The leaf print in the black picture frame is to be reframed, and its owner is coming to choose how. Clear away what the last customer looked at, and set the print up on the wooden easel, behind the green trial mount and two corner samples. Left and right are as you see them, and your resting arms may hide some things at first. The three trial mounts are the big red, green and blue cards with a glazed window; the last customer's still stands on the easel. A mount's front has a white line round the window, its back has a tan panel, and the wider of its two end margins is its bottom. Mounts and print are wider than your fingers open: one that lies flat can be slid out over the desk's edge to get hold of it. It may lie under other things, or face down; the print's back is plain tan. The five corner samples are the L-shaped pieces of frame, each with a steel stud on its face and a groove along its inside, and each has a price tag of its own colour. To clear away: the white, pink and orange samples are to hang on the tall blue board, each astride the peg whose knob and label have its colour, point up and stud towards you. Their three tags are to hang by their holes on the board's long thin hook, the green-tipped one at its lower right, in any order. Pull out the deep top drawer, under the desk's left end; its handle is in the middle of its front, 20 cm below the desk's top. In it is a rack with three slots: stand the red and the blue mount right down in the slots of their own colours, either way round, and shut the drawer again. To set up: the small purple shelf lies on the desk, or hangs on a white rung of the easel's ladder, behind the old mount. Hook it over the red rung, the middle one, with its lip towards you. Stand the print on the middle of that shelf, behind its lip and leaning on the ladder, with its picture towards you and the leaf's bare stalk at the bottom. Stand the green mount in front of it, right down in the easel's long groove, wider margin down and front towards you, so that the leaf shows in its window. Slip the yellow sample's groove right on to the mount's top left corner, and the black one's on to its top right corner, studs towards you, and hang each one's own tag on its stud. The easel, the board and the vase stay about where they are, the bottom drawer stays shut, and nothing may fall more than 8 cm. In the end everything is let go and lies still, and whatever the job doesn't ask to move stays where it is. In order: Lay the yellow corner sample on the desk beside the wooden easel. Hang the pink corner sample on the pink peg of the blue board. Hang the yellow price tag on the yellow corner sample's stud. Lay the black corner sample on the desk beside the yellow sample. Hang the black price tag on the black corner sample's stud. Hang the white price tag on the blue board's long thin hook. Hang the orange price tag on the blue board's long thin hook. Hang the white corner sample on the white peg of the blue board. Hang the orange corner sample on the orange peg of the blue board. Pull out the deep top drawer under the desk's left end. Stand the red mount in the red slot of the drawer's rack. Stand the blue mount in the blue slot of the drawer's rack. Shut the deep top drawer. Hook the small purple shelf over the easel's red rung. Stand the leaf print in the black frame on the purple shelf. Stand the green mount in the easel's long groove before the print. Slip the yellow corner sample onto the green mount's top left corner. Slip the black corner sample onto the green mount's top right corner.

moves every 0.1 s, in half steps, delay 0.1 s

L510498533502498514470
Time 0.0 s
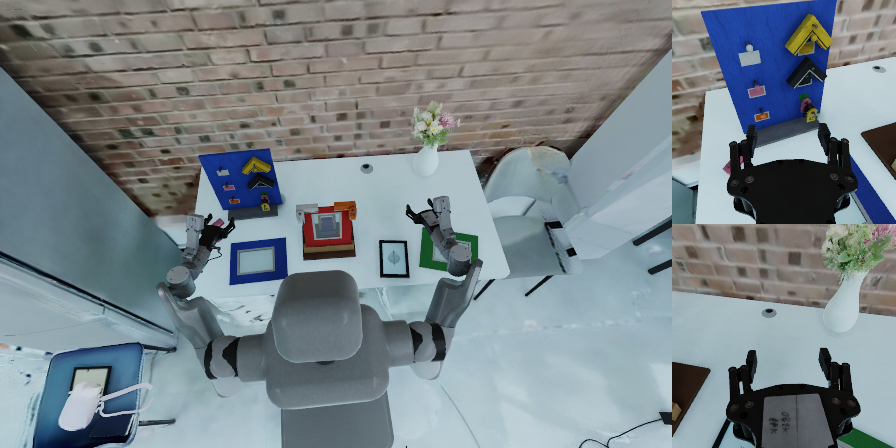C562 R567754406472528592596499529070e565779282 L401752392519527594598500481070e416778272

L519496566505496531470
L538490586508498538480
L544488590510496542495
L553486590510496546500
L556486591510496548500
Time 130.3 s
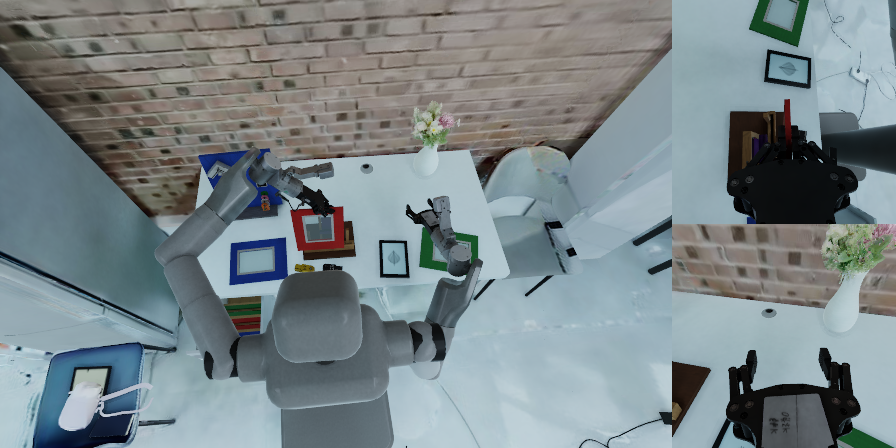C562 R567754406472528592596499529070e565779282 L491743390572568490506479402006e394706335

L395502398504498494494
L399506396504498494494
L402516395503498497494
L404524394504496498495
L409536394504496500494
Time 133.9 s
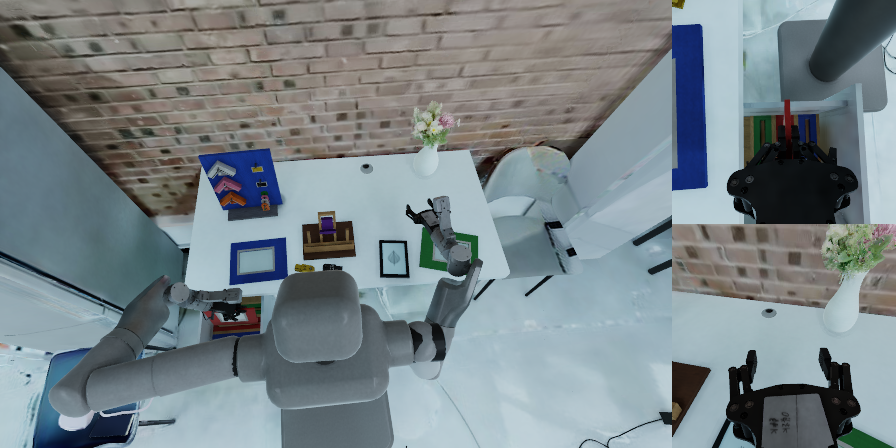C562 R567754406472528592596499529070e565779282 L417801327560580504507500400006e364703261

L514500498
L514502498
L515502500
L515502500
L505502498500500496494
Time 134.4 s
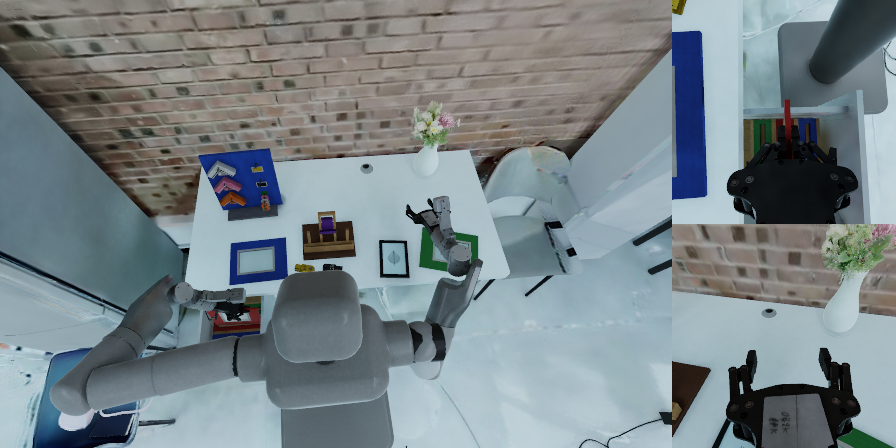C562 R567754406472528592596499529070e565779282 L419802328560580504507500400006e364703261

L498504496501500493494
L497504497
L495504498500500496494
L493504499499500494494
L495504498
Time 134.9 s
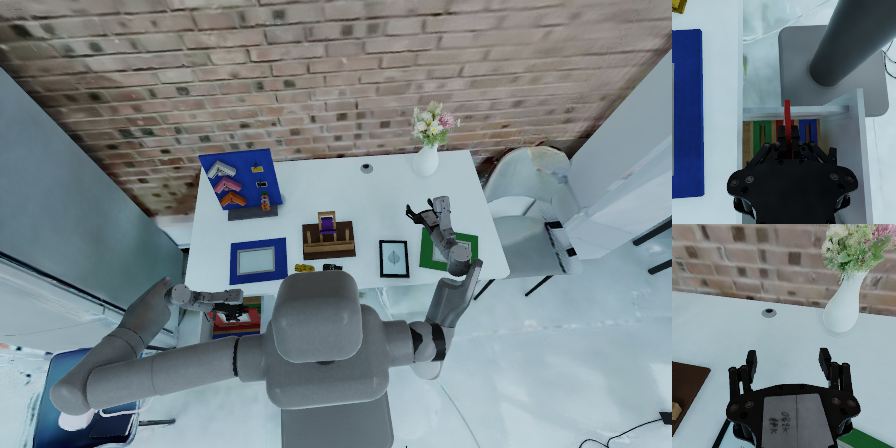C562 R567754406472528592596499529070e565779282 L418803327563577505507500400006e364703262

L495506498499502494494
L493506499501502493495
L495506498
L495504498499500494494
L493506499499500494494
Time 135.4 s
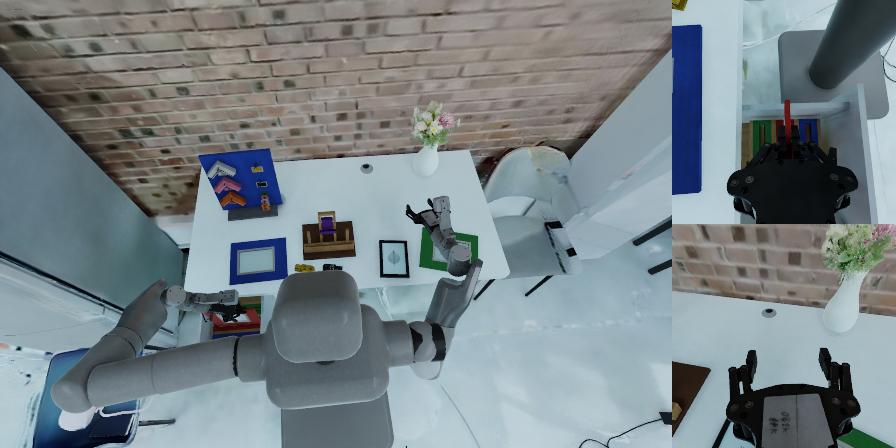C562 R567754406472528592596499529070e565779282 L416804327566575505507500400006e364704263

L495506498
hold
hold
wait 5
L496526500501500497494
L493552499500500496495
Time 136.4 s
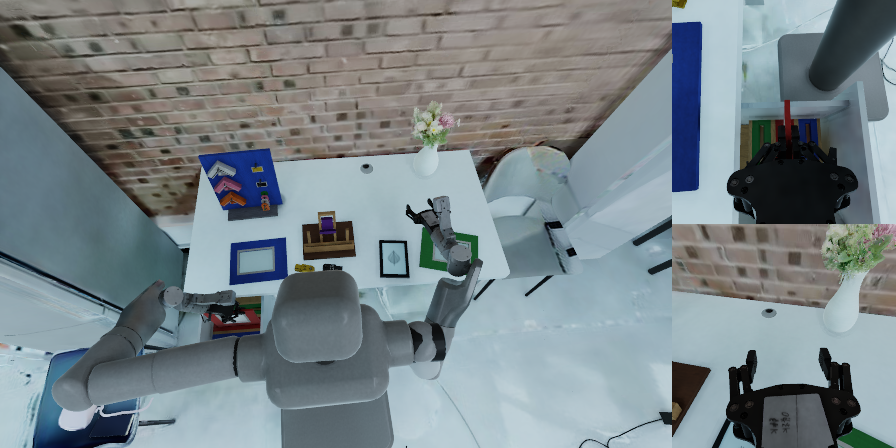C562 R567754406472528592596499529070e565779282 L414806327568573505507501400006e364706265

L490566498
L490562498498500496494
L495540498
L495534498
L496534500
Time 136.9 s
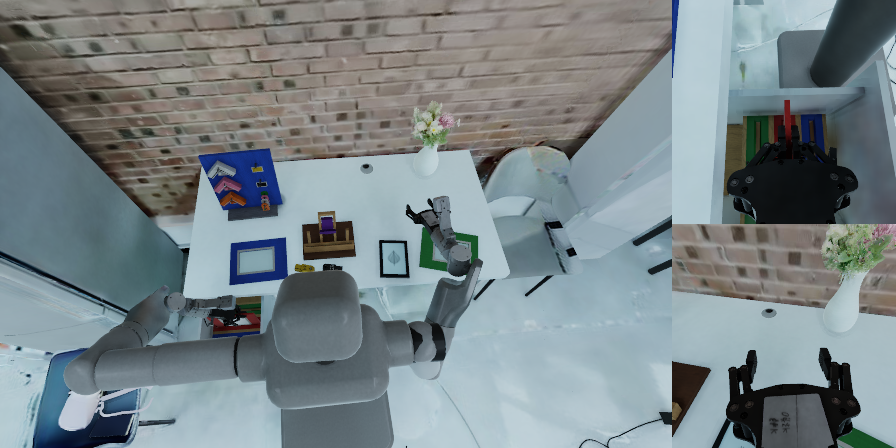C562 R567754406472528592596499529070e565779282 L413819327570571505507500400006e363711272

L495536498
L497520497
L497516497
L496518500502500499494
L497518499
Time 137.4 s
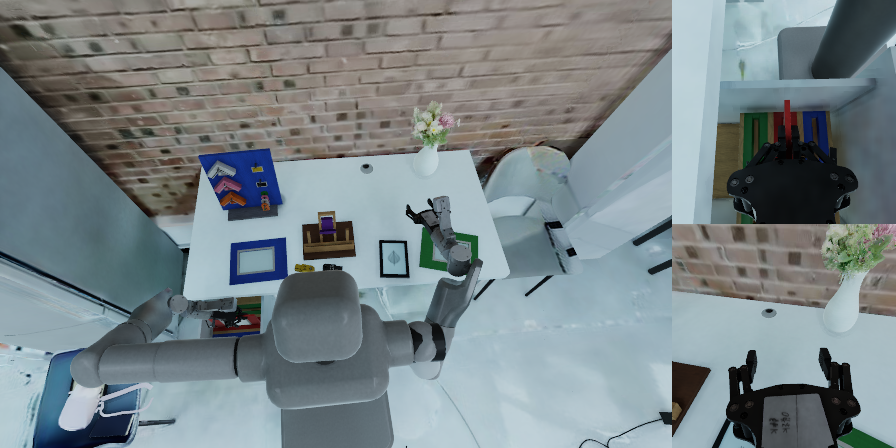C562 R567754406472528592596499529070e565779282 L412825327571570505507500400006e363714276

L497516499
L497514499
L497514499
L498514501
L500510500
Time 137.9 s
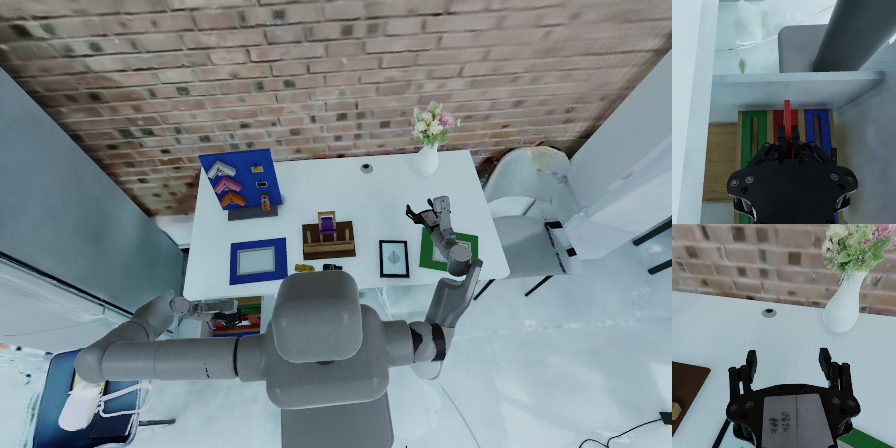C562 R567754406472528592596499529070e565779282 L412828327571570505507500400006e363716277

L499506498
L497502499
hold
hold
L498500501500500500514
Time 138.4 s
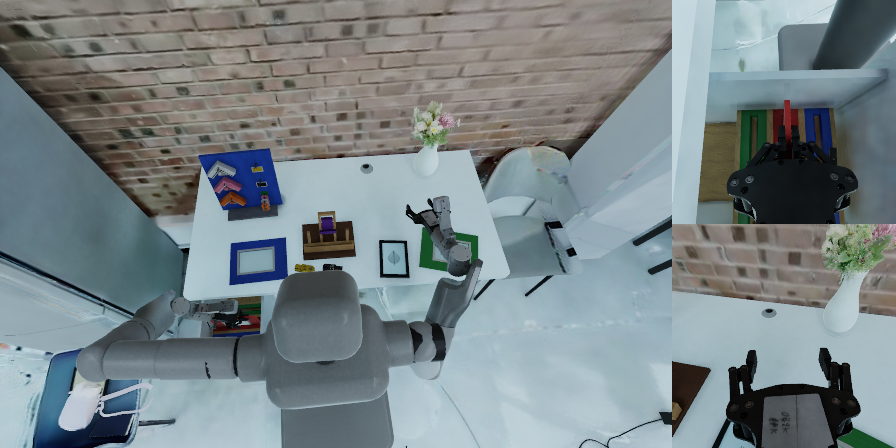C562 R567754406472528592596499529070e565779282 L412829327571570505507501400006e363717278

L498500501500500500514
L500500500500500500511
hold
hold
hold
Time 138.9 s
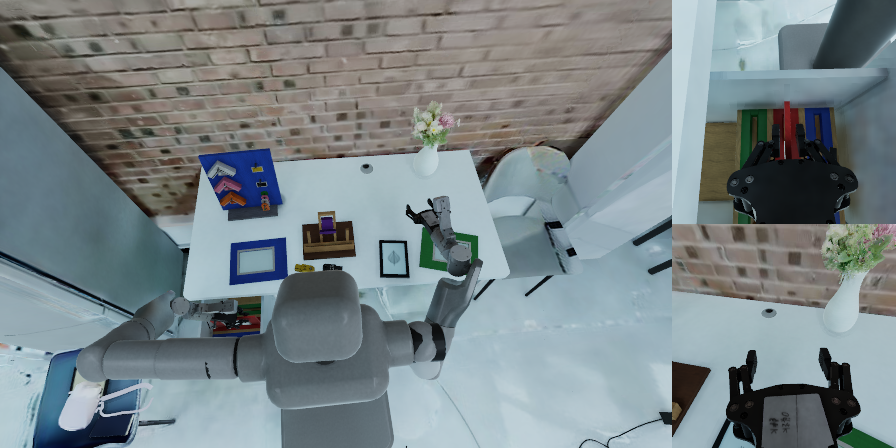C562 R567754406472528592596499529070e565779282 L412829327571570505507501400018e363716277

hold
L486486498
L472472497
L461464502
L461464502
L502470495496506486500
L541476488490514474500
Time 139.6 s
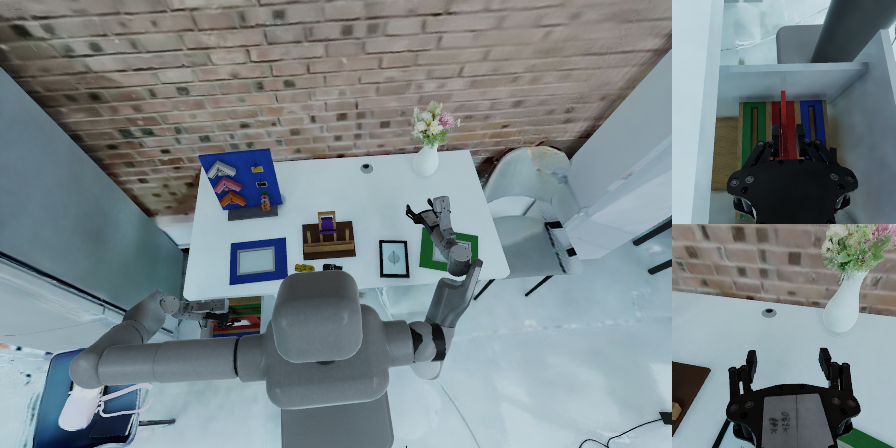C562 R567754406472528592596499529070e565779282 L407821325574567503505498400018e363715276

L563484485491518469500
L564486480490518467500
L571486477487518471500
L579486480489516474500
L593482483489514476540
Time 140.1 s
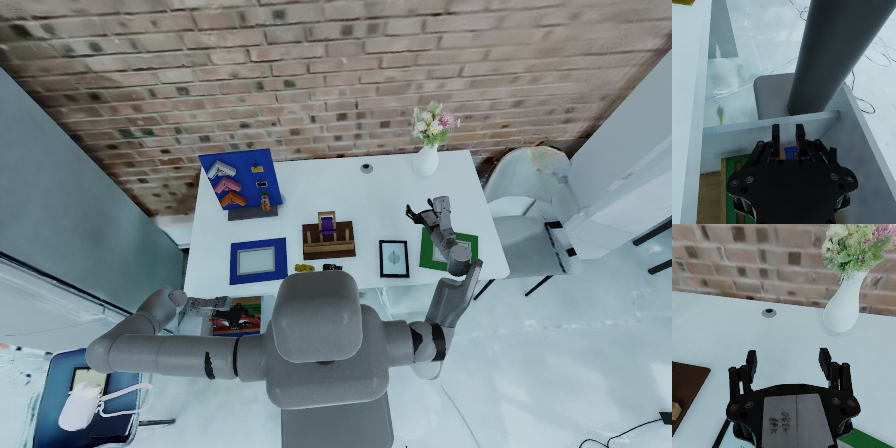C562 R567754406472528592596499529070e565779282 L425816321588544485488490401018e364722284

L601482481488514479540
L595472488490512487539
L583466494493510494521
L562456516500506500509
L550450533503506503500
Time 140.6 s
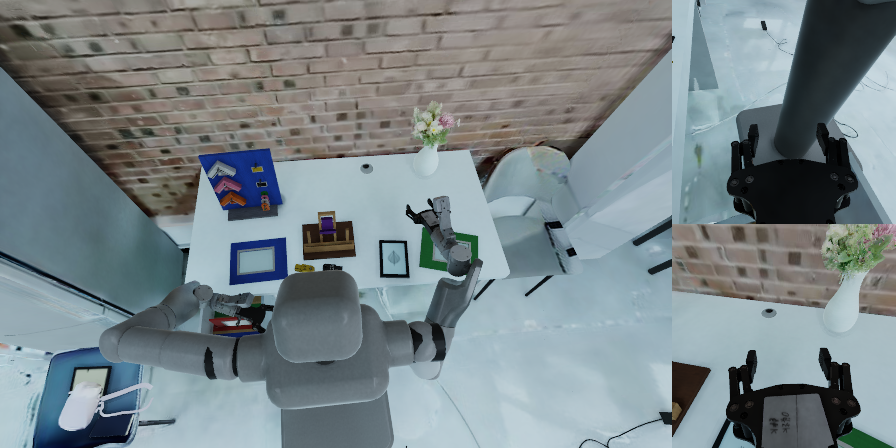C562 R567754406472528592596499529070e565779282 L445810319590534474479484404067e366726289

L533448553507502506500
L521450567509500509500
L508462582510498517500
L503472591510494522500
L499480606511490530500
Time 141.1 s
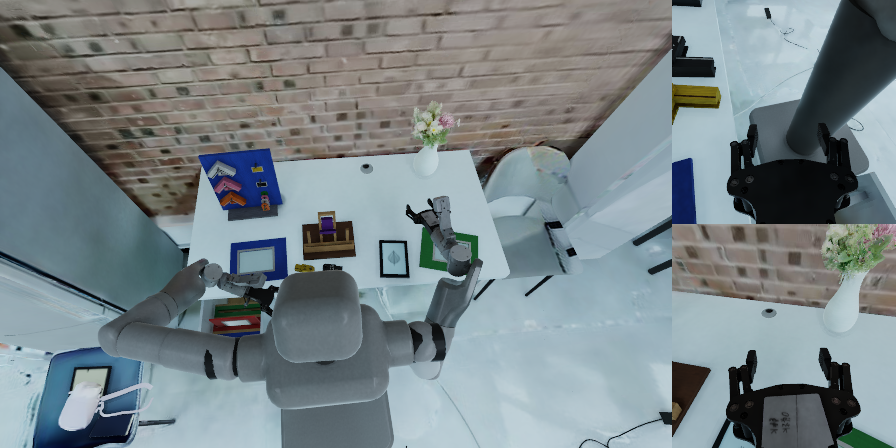C562 R567754406472528592596499529070e565779282 L451800336585547477481486403068e366723294

L497484615514488536500
L499486630514486542500e514506546
L500492638514484546500e524510564
L508492636513482544500
L510496629514482546500
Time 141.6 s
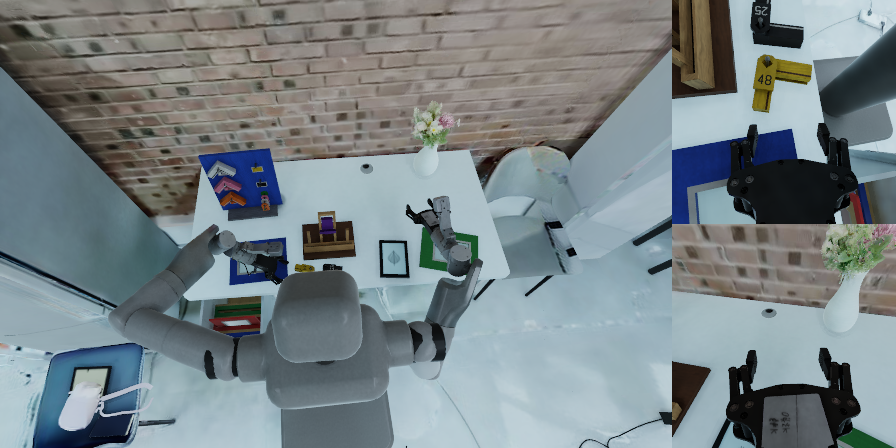C562 R567754406472528592596499529070e565779282 L450799367562578493500491400068e371723306

L512496611512484543500
L513496597510486537500
L508498553506492519500
L506496519502498505500
L496500502
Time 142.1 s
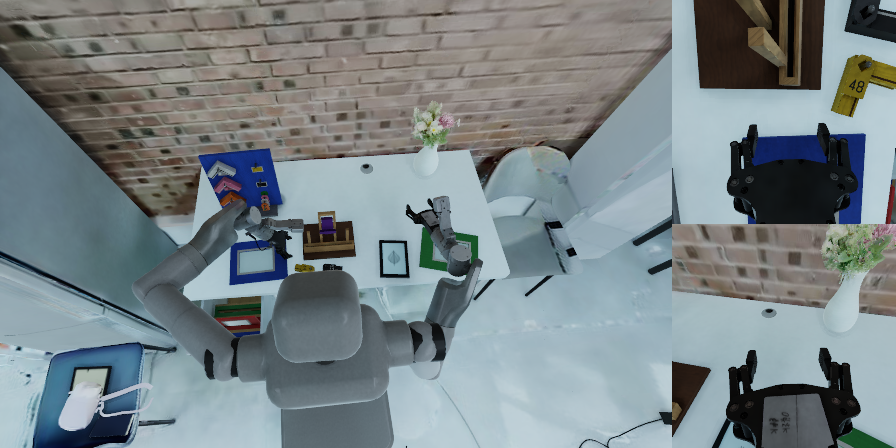C562 R567754406472528592596499529070e565779282 L452799386541591504511500401068e379722320

hold
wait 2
L499518503
L500536504
L500538500
L499528498
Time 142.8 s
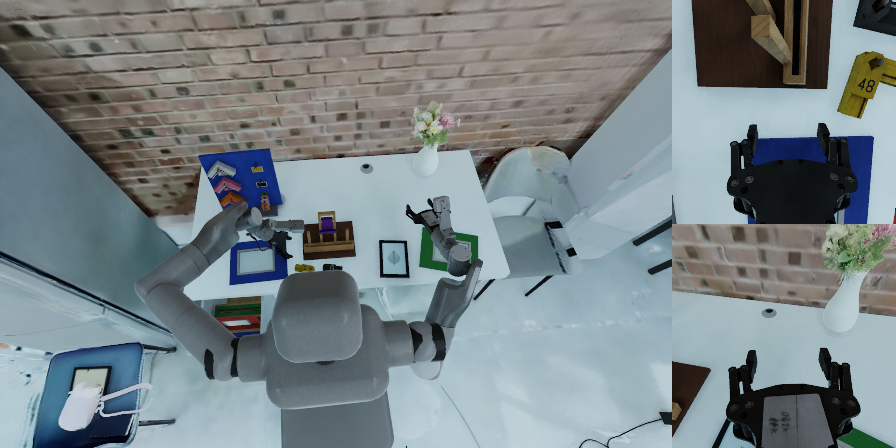C562 R567754406472528592596499529070e565779282 L452804386541591504512500401068e380723321

L500522500
L502522499
L492516497
L483506497
L470502502501494502500
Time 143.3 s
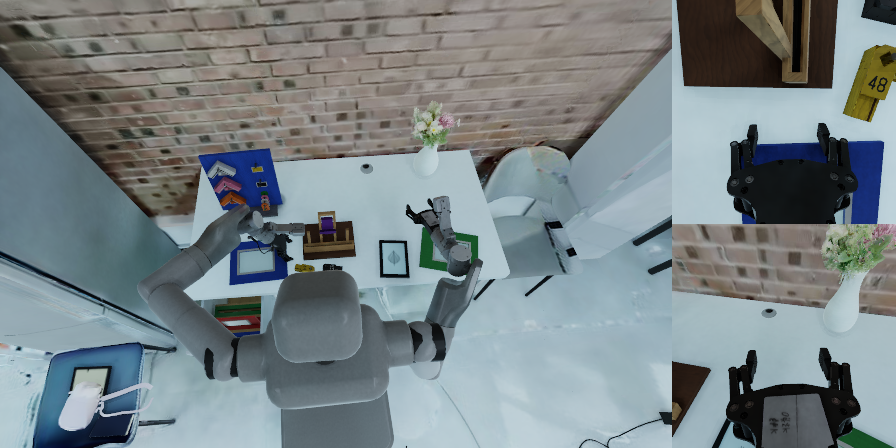C562 R567754406472528592596499529070e565779282 L451808386541591504511500401068e380725321

L462502508501488502500
L458502510500484500500
L455502511500484500500
L450502511500482500500
L449502509500482500500
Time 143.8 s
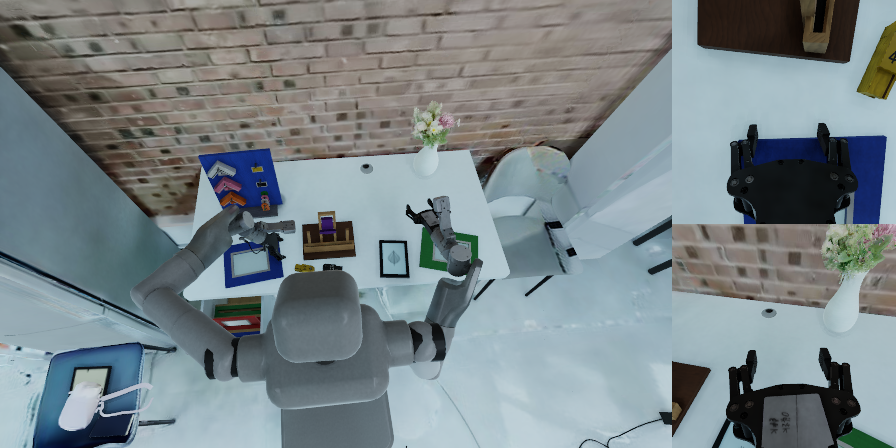C562 R567754406472528592596499529070e565779282 L442807388540591509521500402068e377724317

L446502507500480500500
L442502508500480500500e484510470
L439502505500478500500e483510468
L440504503500478500500
L438504499499478503500
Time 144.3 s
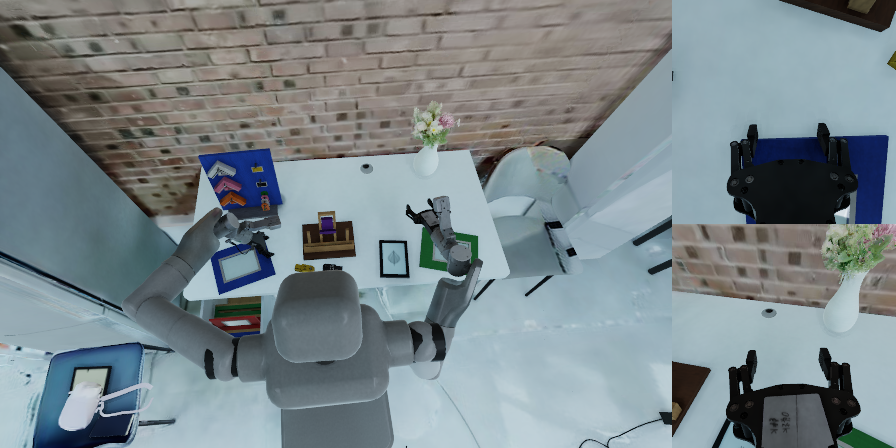C562 R567754406472528592596499529070e565779282 L428808390538591517539500408068e373725310

L440502498498478501500
L441500496500480500500
L438502495500478500500
L439502490500478500500
L440502488500480500500
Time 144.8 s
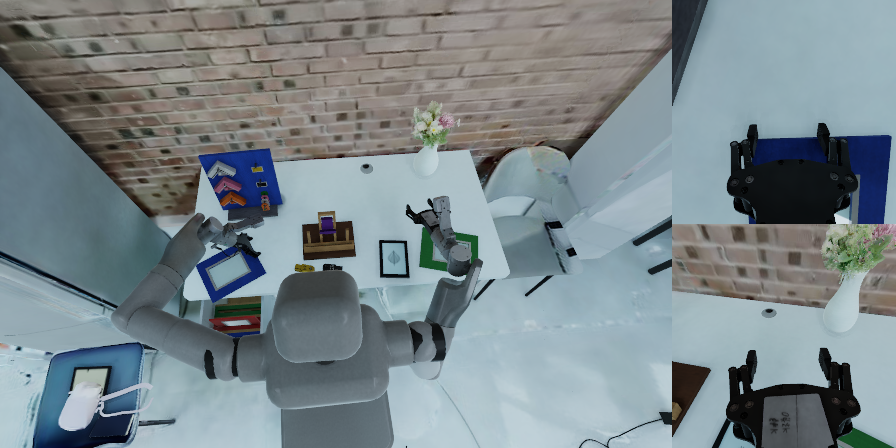C562 R567754406472528592596499529070e565779282 L414807390534591523556500417068e369723302

L441502485498478501500
L441502485499478503500
L444502481501480502500
L443502480500480500500
L442504478498478501500
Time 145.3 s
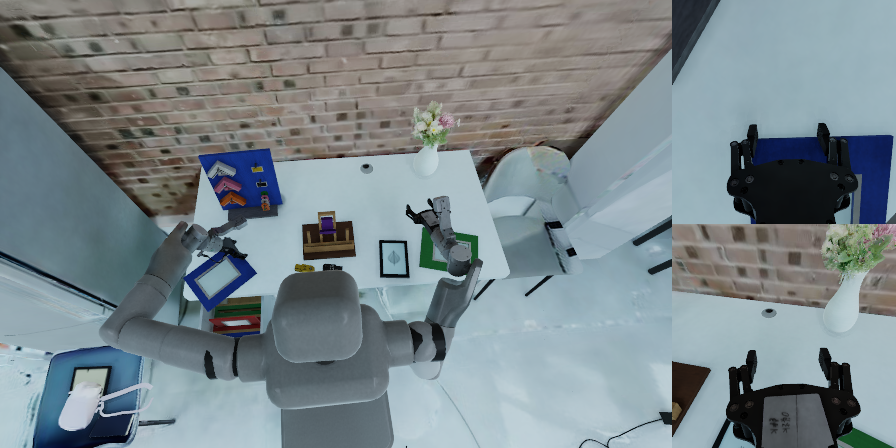C562 R567754406472528592596499529070e565779282 L400807386530591529570500428068e366721294

L444502477498478501500e492498462
L450502476500482500500e493498464
L454502477500484500500
L473502484498490501500
L476502486498492501500
